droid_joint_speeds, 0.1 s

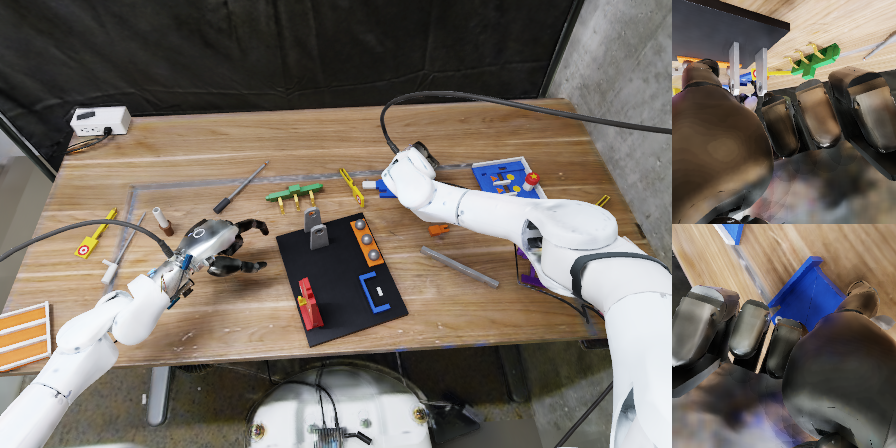R joints 10 -27 -96 -66 -42 -35 38, 700 -241 19, -4 -50 -86, -100 8 0, 73, tips -27 -126 241, -27 -214 241, 3 -143 142, 23 -147 143, 40 -148 124. L joints 62 56 21 -97 23 -25 10, 501 149 99, 16 -63 -76, 95 -10 29, 57, tips -49 134 234, -49 202 234, -19 151 138, 1 153 133, 18 163 120. Camera 34 36 875, 55 -5 -83, -10 -100 0

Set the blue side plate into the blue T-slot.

[-0.02, 0.05, -0.02, 0.09, -0.02, 0.01, -0.04, 0.34, 0.011, -0.028, 0.001, 0.013, 0.038, 0.005, 0.000, 0.000, 0.000, 0.000, 0.000, 0.000, 0.000, 0.000, 0.000, 0.00, 0.00, 0.00, 0.00, 0.00, 0.00, 0.00, 0.37, 0.000, 0.000, 0.000, 0.000, 0.000, 0.000, 0.000, 0.000, 0.000, 0.000, 0.000, 0.000, 0.000, 0.000, 0.000]
